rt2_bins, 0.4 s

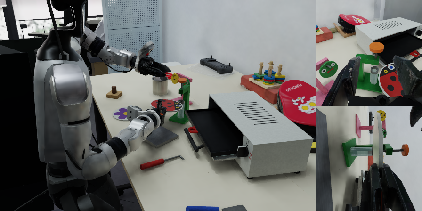R 296 53 84, 69 72 -9, 9 3 100, 4. L 343 161 176, 72 -68 -18, -68 -73 2, 49. Camera -17 -776 510, 30 85 -42, 94 -33 0

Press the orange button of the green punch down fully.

0 130 131 126 123 124 129 255 128 128 128 128 128 128 101
